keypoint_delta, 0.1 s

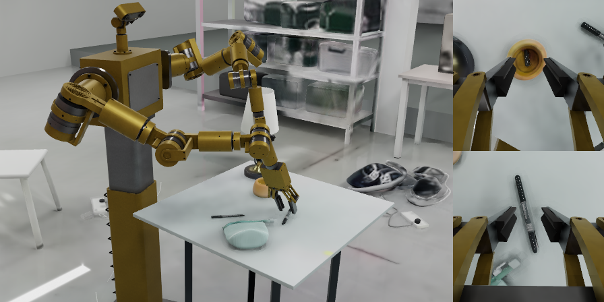R 222 826 1648, 31 89 34, 82 -7 -57, 40. L 158 758 1857, 15 99 -5, 5 -6 -100, 43. Camera 862, 0 34 94, 100 0 0

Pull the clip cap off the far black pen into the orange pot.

R501503501507500497493501507 L500500500500500496500500505
